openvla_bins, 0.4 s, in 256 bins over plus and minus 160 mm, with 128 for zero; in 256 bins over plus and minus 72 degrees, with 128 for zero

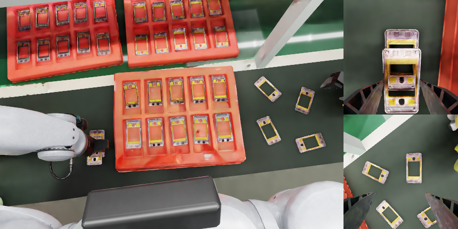R 467 -64 691, -10 1 99, 88 47 9, 67. L -256 120 782, 0 26 97, 100 -7 2, 48. Camera 831, 0 -26 -97

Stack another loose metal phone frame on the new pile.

128 128 128 128 128 128 203 127 114 137 128 128 128 132
